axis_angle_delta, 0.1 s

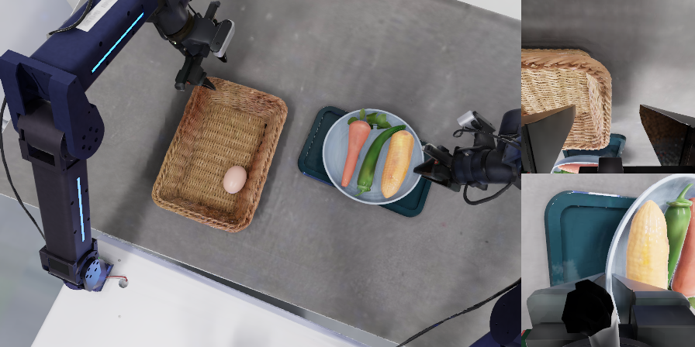R 411 -215 53, -1 50 -86, -2 86 51, 6. L 444 224 93, 2 -41 -91, 100 6 -1, 60. Camera 127 0 776, 22 10 -97, 37 -93 -1

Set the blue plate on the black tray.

right position: 0.7 0.3 -0.5; rotation: 0.89 0.45 -0.07 0.9; gripper: 0.0
left position: 0.0 0.0 0.0; rotation: -0.69 -0.70 -0.19 0.1; gripper: 6.0
